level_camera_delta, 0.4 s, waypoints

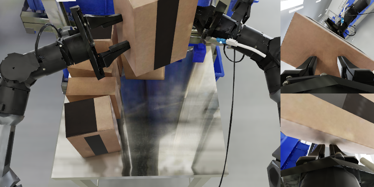R 91 416 457, -86 -15 49, -4 -93 -36, 9. L -57 406 384, 90 0 43, 22 85 -48, 46. Camera 881, -3 87 50, 100 3 0

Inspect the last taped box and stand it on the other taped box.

R493501492502496497501 L503501502585499540499
